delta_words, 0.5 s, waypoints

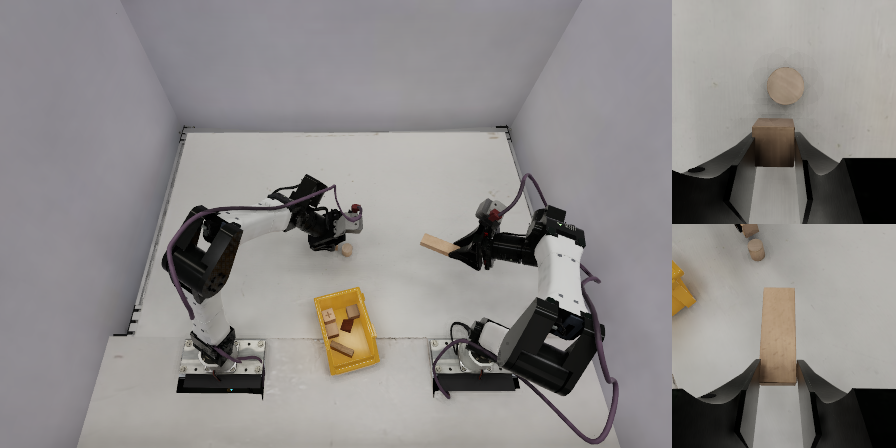R 287 795 384, -81 41 42, 49 8 87, 30. L -12 915 466, 63 78 4, 2 4 -100, 30. Camera 963, 0 87 50, 100 0 0

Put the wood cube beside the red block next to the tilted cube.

R right 0 tipaway 0 close 30 L down 9 near 5 tipnear 2 cw 1 tipright 2 close 30
